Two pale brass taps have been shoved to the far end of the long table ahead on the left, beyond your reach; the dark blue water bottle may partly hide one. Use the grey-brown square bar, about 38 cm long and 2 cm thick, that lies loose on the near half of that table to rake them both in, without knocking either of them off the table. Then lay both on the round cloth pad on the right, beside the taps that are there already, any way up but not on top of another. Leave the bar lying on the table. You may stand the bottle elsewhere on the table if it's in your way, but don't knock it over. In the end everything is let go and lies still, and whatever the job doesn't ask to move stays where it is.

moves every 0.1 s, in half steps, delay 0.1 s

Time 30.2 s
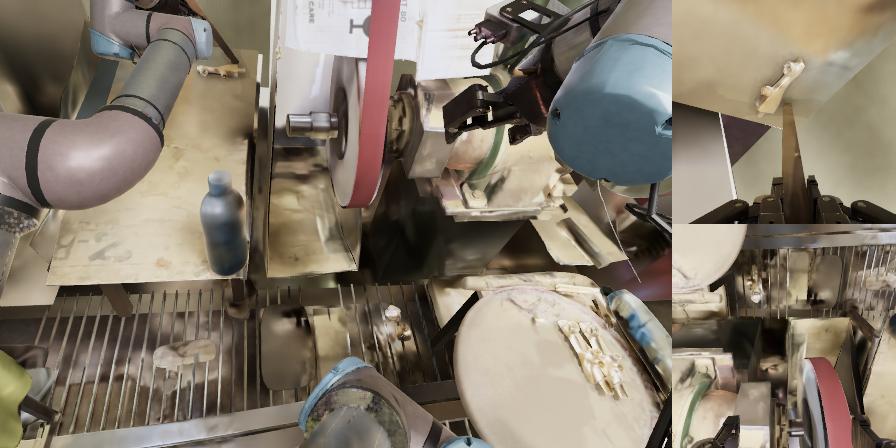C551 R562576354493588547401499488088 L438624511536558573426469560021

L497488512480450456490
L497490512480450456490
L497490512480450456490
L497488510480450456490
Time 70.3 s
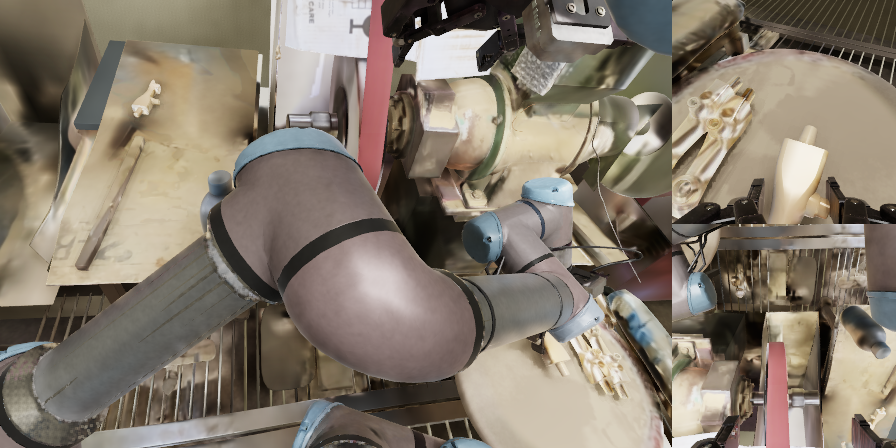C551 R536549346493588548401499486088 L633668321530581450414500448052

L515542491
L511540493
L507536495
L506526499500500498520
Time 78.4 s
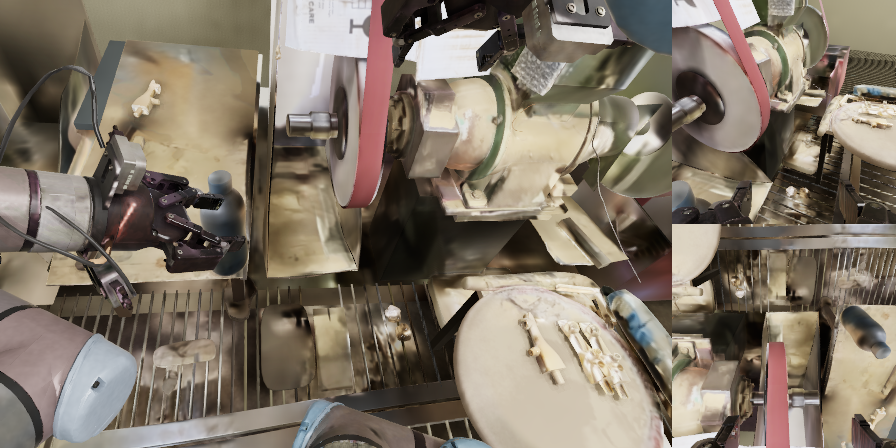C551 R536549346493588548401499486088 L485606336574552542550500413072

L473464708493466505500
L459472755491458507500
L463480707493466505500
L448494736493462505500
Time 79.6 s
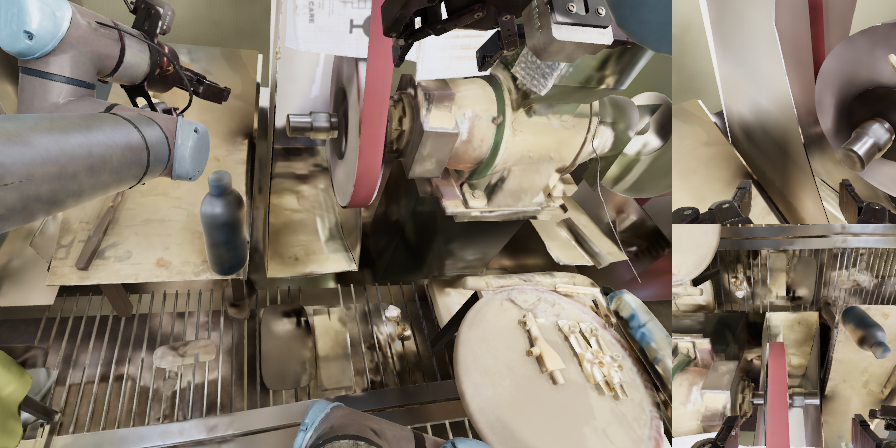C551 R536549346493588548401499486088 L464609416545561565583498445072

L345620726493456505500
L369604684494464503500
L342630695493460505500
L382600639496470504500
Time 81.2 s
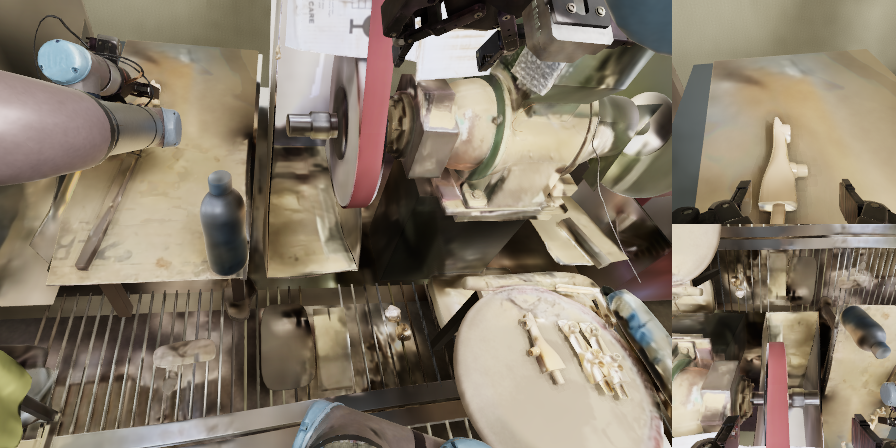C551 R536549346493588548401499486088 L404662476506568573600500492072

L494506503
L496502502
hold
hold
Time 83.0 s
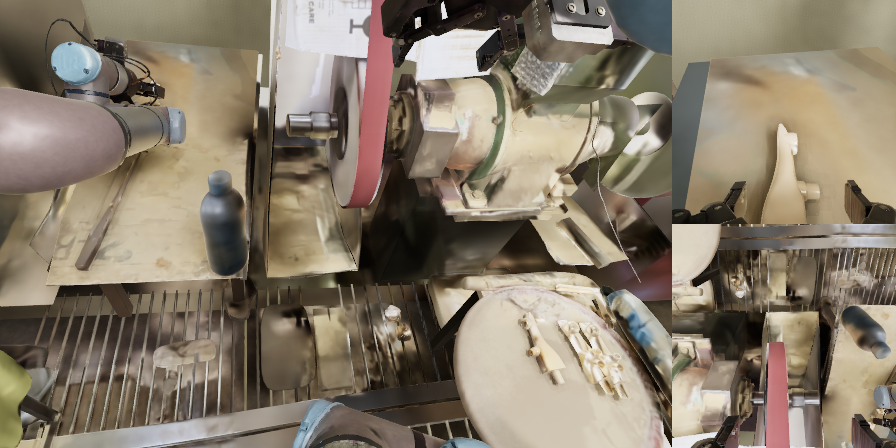C551 R536549346493588548401499486088 L404668485505568573600500493079

L503528526
L504530524
L504530522
L502532518
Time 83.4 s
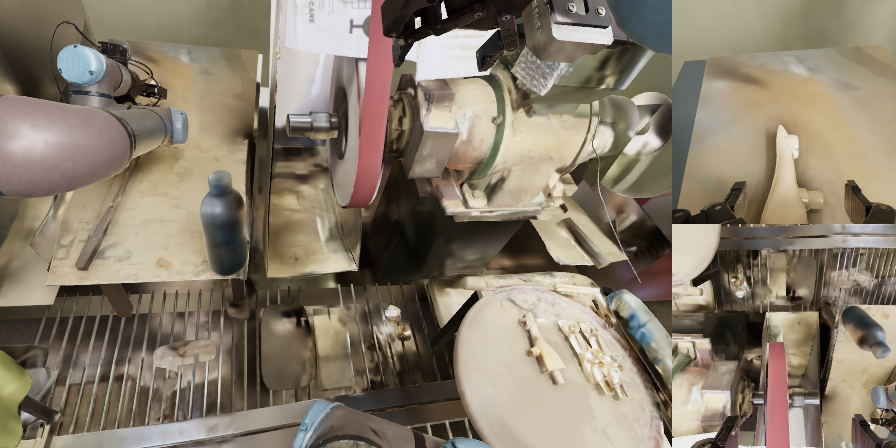C551 R536549346493588548401499486088 L404671488505568573600500493079

L502532516
L502532516
L503532514
L503524510500500500460
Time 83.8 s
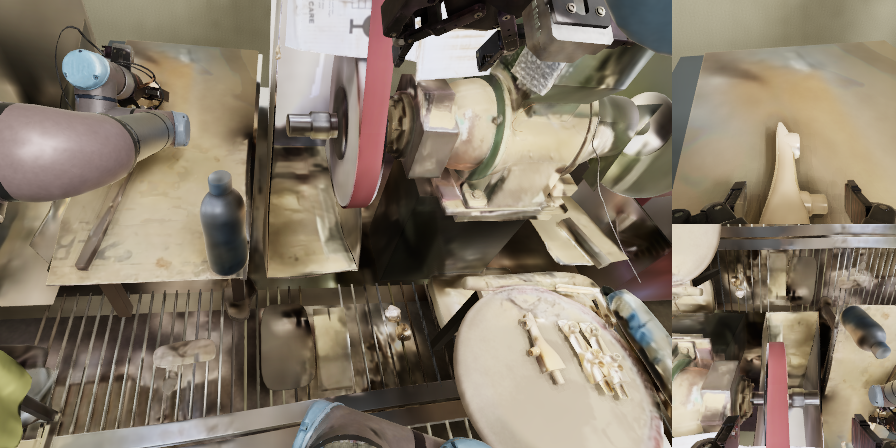C551 R536549346493588548401499486088 L404674491505568573600500493079

L503518508500500500460
L502510504500500500460
L502506502
L502502502500500500460
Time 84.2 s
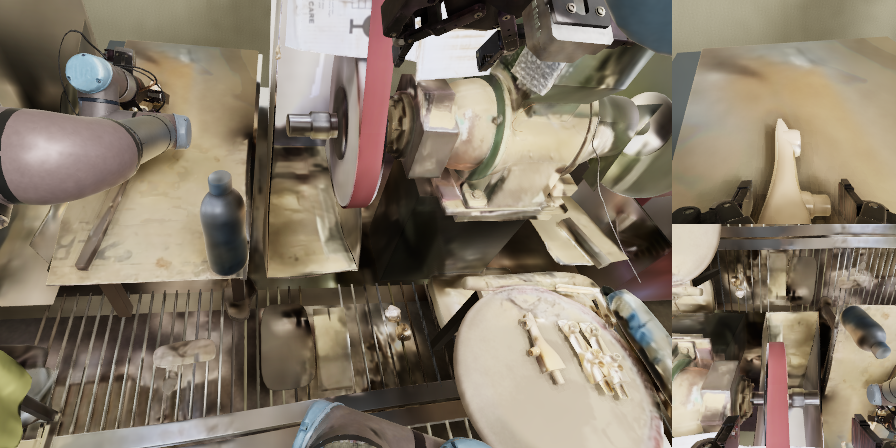C551 R536549346493588548401499486088 L404676492505568573600500493063

L502502500500500500460
L502502500500500500460
L502502500500500500460
L502502500500500500460
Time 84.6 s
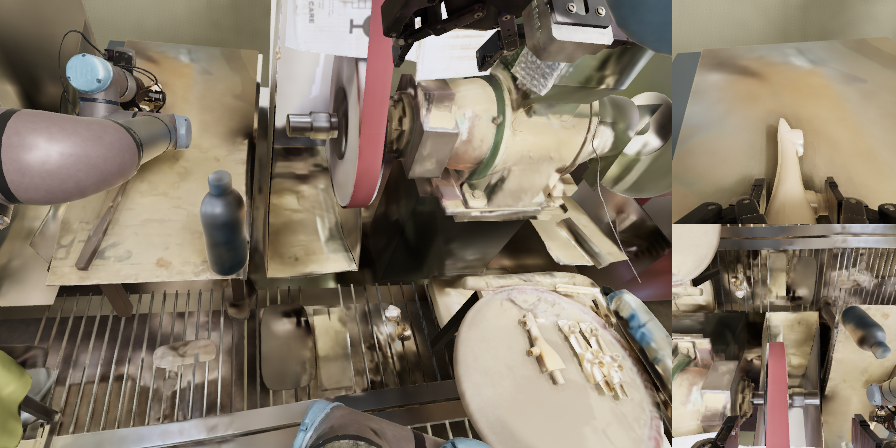C551 R536549346493588548401499486088 L404676492505568573600500493050

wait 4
L500490498
L500478498
L499468494
L499456490
L497446486
L496444483
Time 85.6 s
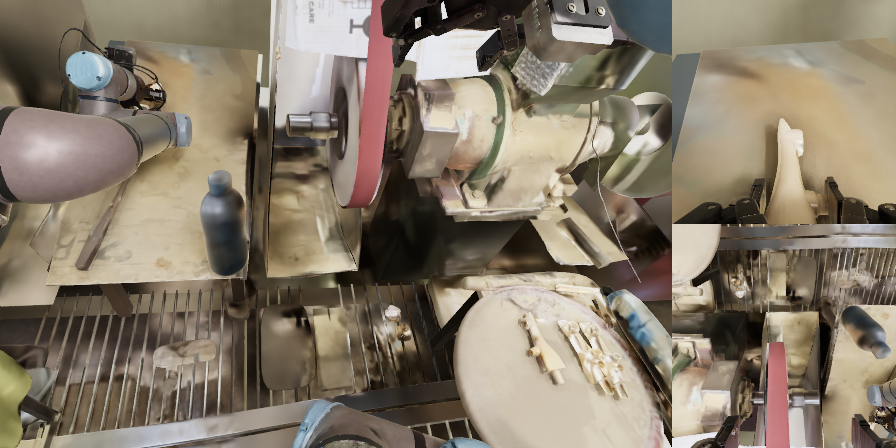C551 R536549346493588548401499486088 L405675491505568573600500493050

L496444481
L496444481
L496444481
L496444481
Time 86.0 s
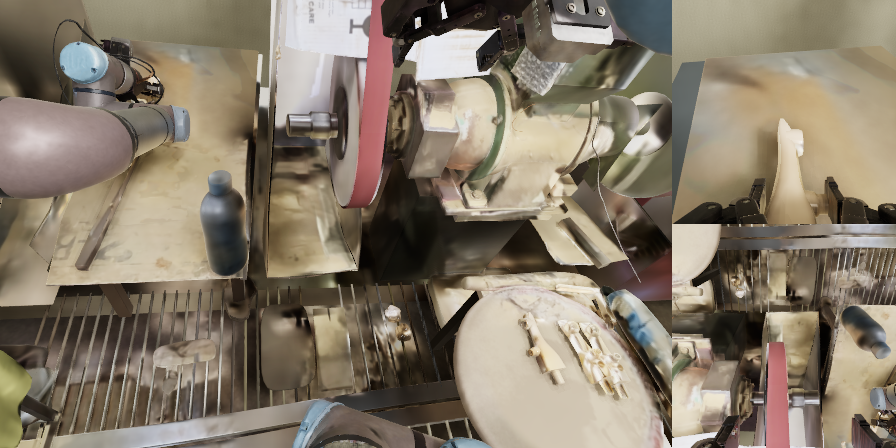C551 R536549346493588548401499486088 L405669489505568573600500493050

L495456485
L495466489
L495478493
L496484498
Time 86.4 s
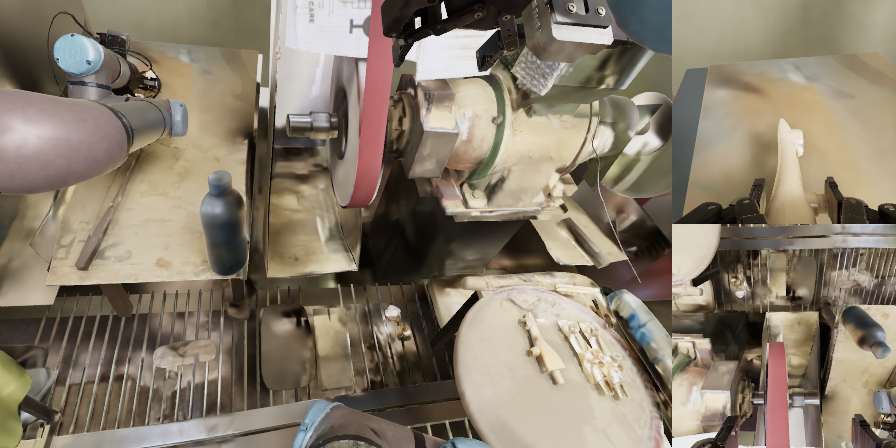C551 R536549346493588548401499486088 L404665488505568573600500493050

L496488500
L498494500
hold
hold
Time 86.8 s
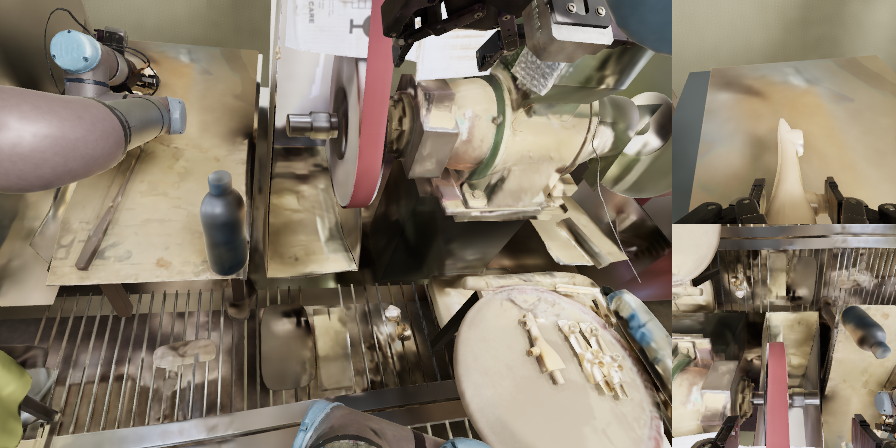C551 R536549346493588548401499486088 L404663487505568573600500493050

hold
hold
hold
hold
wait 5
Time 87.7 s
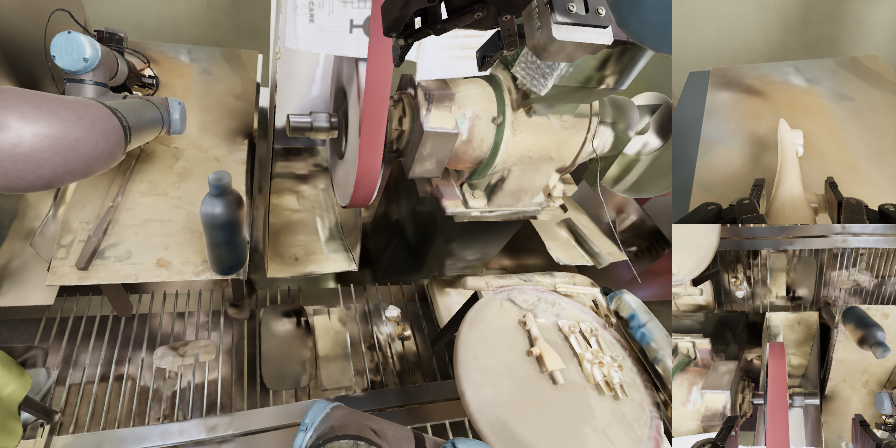C551 R536549346493588548401499486088 L404663487505568573600500493050

hold
L504492498
L519472490500504500490
L542442478500508500490
L570406459502514500490
L599370435502520498490
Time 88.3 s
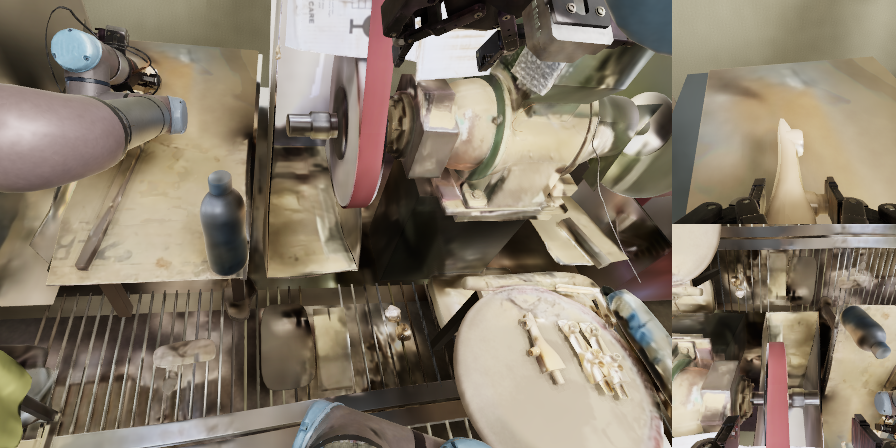C551 R536549346493588548401499486088 L406660486506568573600500491050

L626340408502524498490
L647314376502530498490
L619350393502524498490
L630342366502528498490
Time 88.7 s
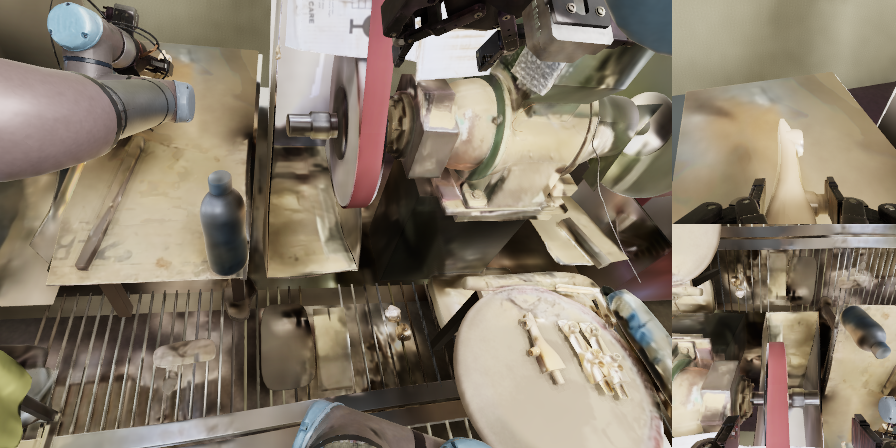C551 R536549346493588548401499486088 L420643477513567573598500482050

L641336335504530498490
L612370360504526498490
L626358324504530498490
L634356288504534498490
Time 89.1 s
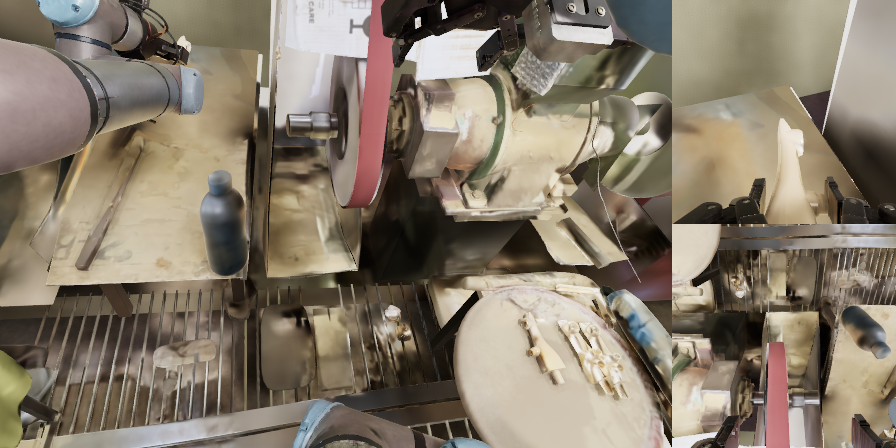C551 R536549346493588548401499486088 L435624461522566572596499471050

L606386324504528498490
L614386284504532498490
L615396250504534496490
L591422294504528498490
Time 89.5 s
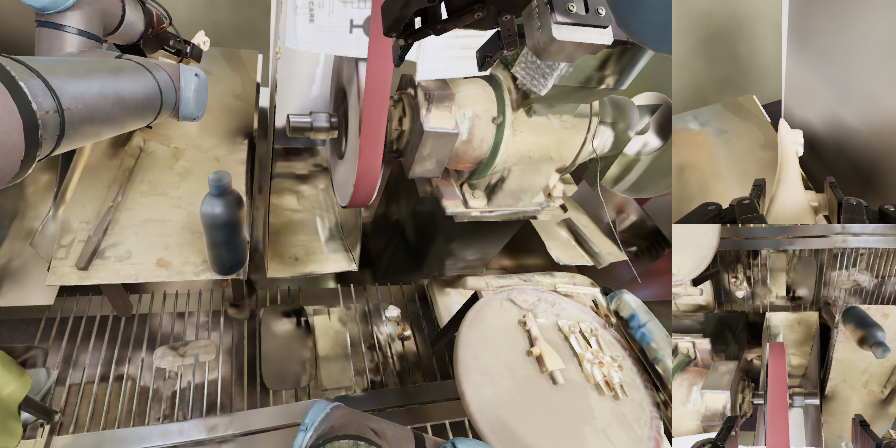C551 R536549346493588548401499486088 L450609438532564570591499459050

L592430260504532496490
L586446237504534496490
L565462285504528498490
L564474261504532498490
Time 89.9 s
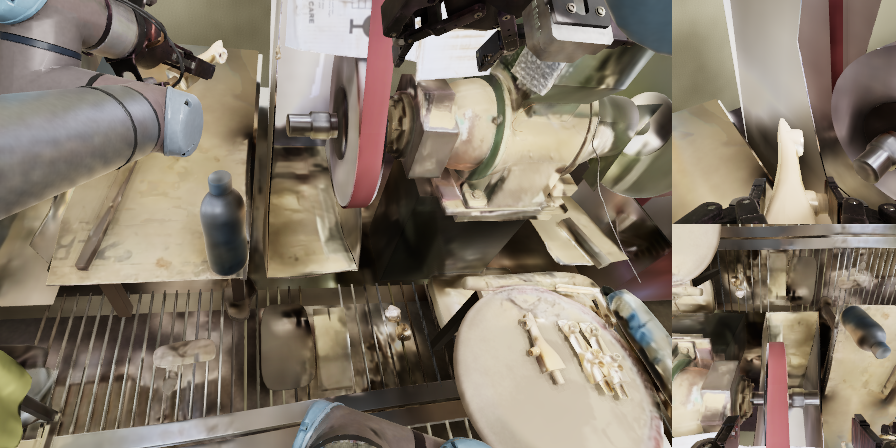C551 R536549346493588548401499486088 L461599410542562566585499447050

L557492248504532498490
L544500299504526498490
L539514285504528496490
L533528284504528496490
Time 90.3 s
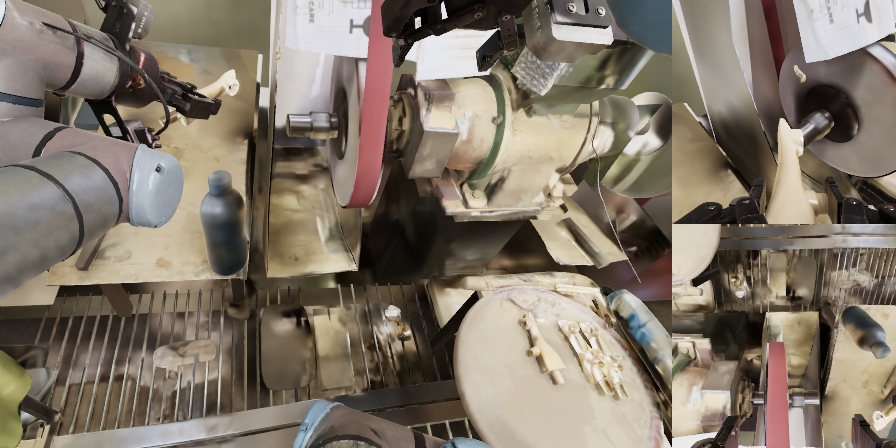C551 R536549346493588548401499486088 L468596383550560562578500437050

L530542280504530496490
L525550287504528496490
L519554311504526498490
L513552347502522498490
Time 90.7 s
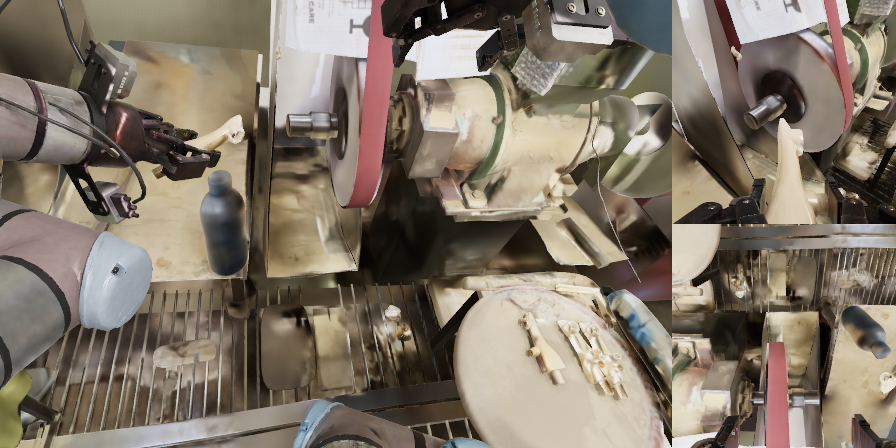C551 R536549346493588548401499486088 L472599357558558557570500429050

L507542388502516498490
L505530428500510500490
L502520458
L500512476
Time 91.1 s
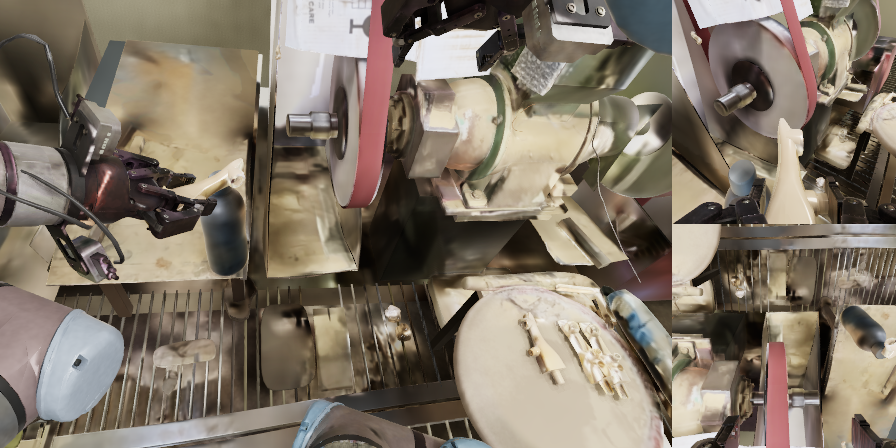C551 R536549346493588548401499486088 L474604343562557553565500424050

L499508488
L499506492
L498506496
L500506496
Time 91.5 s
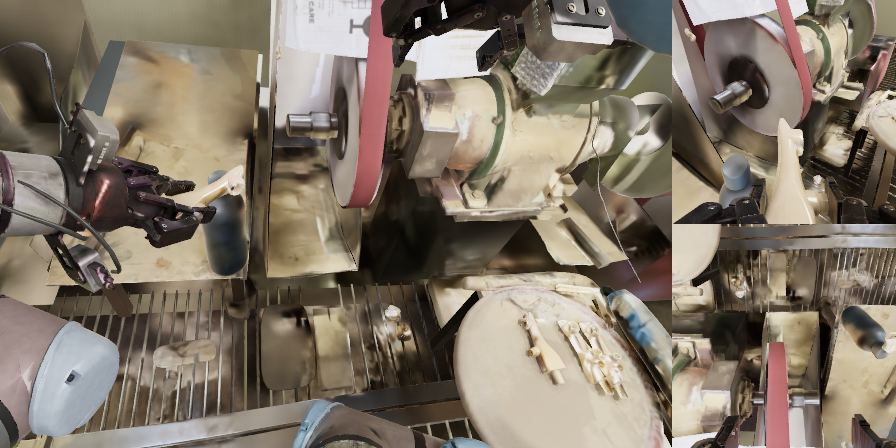C551 R536549346493588548401499486088 L474605341563557553564500423050

L500504498
hold
hold
L508498505500502500490
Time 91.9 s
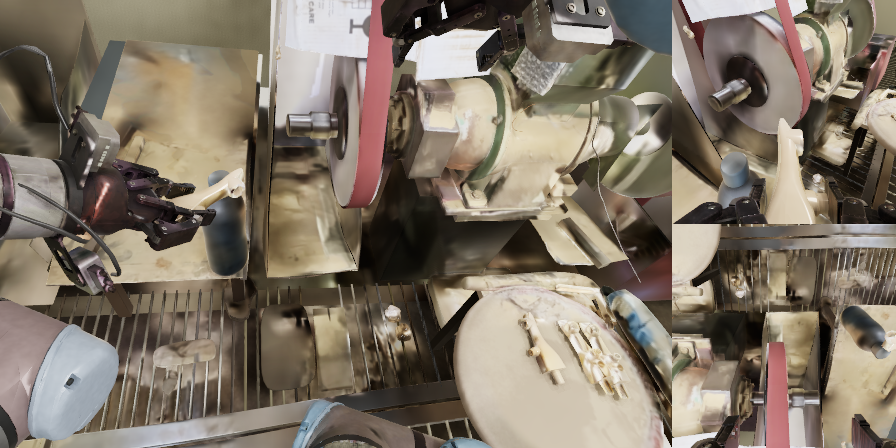C551 R536549346493588548401499486088 L474606340563558552564500423050

L527496513500510502490
L562496526500520504490
L605492540499534506490
L650498551499546508490
L697506560499560512490
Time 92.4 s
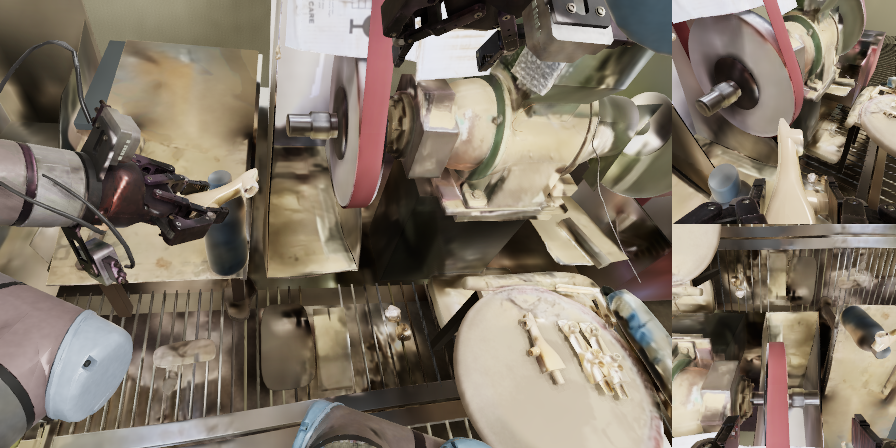C551 R536549346493588548401499486088 L482606343566560546556501417050

L743520560499570512490
L700520546499558510490
L729538537499564510490
L759558522499570510490
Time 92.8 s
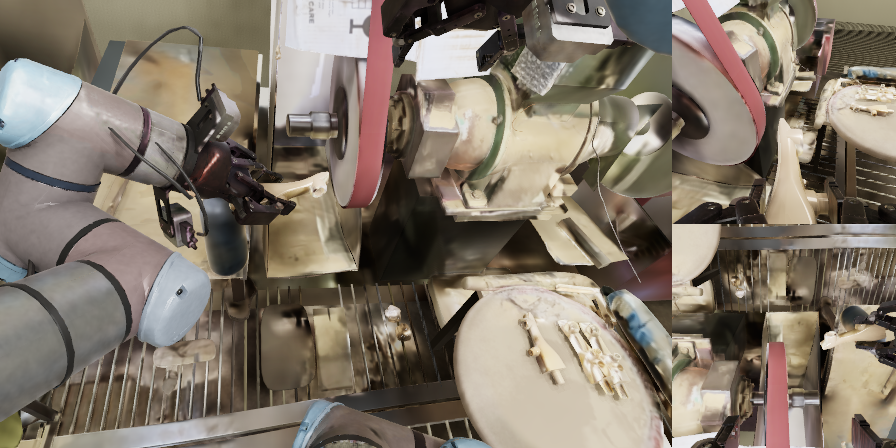C551 R536549346493588548401499486088 L504607349572563529536502407050

L714550513499558508490
L749574499499566508490
L776598477499572508490
L725584476499558506490
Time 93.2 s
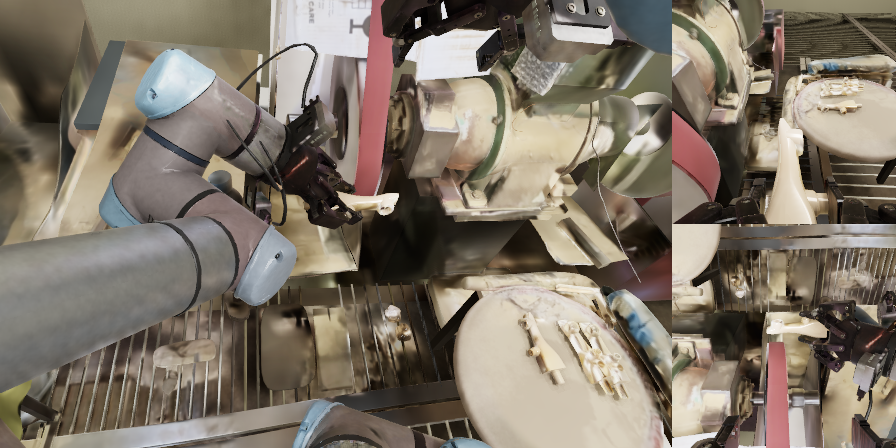C551 R536549346493588548401499486088 L532614351575566509510503401050

L752608453499566506490
L683584460500548504490
L709608436498556504490
L726632414498560502490
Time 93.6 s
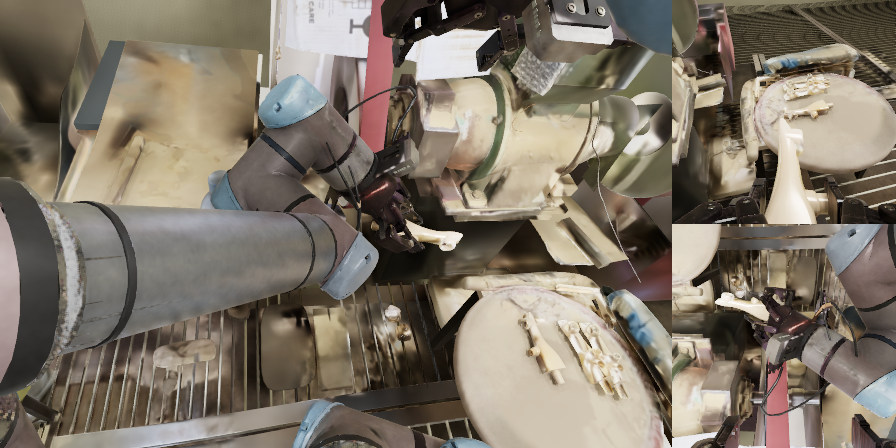C551 R536549346493588548401499486088 L560626347573568490484502401050

L682610426498548502490
L690626404498552502490
L681634393498552500490
L672636386498552500490
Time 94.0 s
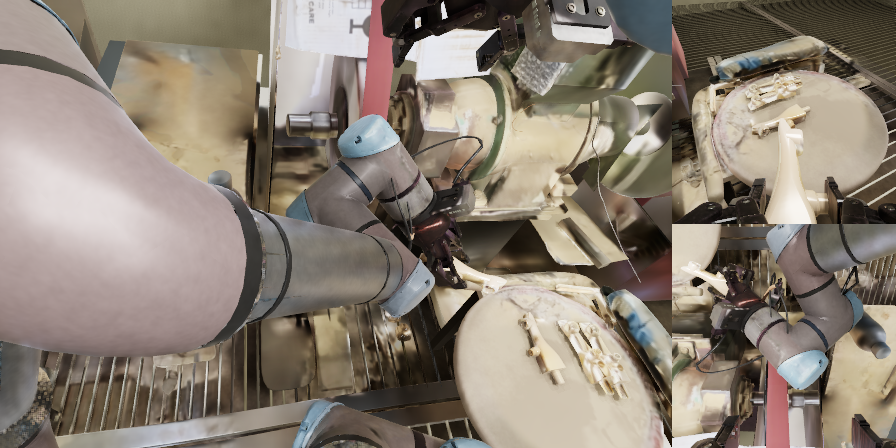C551 R536549346493588548401499486088 L584640338568569474463501407050

L652628390498546500490
L613600411498536500490
L574568439500524500490
L544540464500514500490
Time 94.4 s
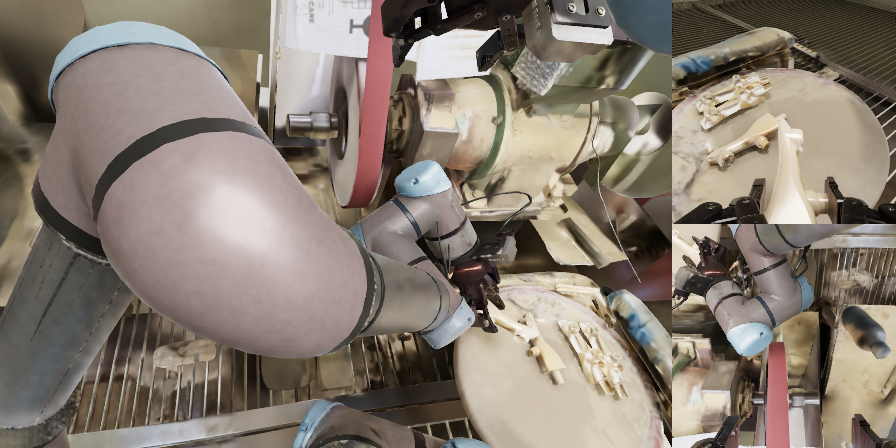C551 R536549346493588548401499486088 L602655325561568461446500416050

L524520482500506500490
L513508491
L506502497
L504500500
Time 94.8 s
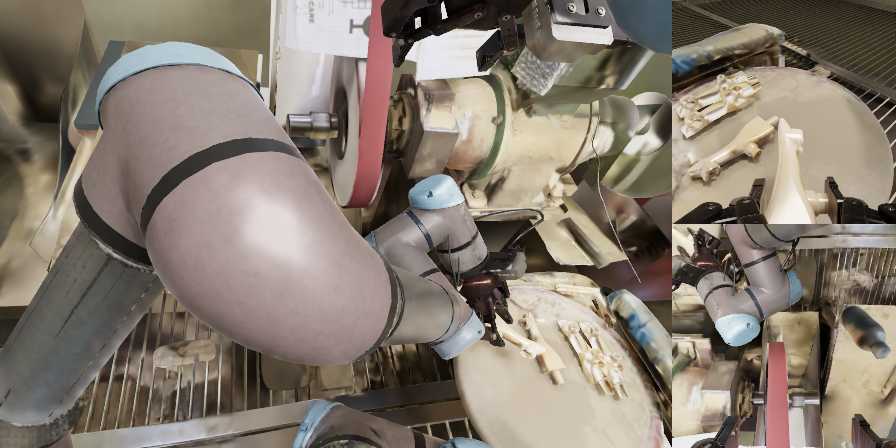C551 R536549346493588548401499486088 L606659322559569458442500418050

hold
hold
hold
hold
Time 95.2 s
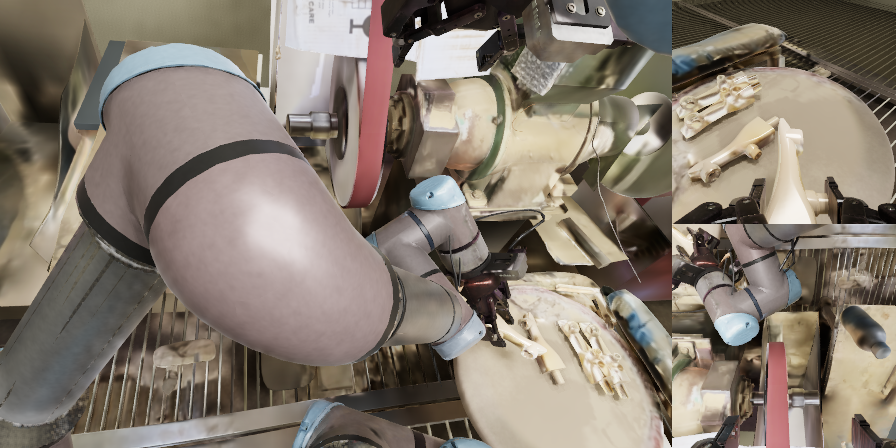C551 R536549346493588548401499486088 L606659322560568458442500418050

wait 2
L505506492500510500490
L512512485500518500490
L516518477500528500490
L521522472500534500490
L523522468500536500490
L525524468500538500490
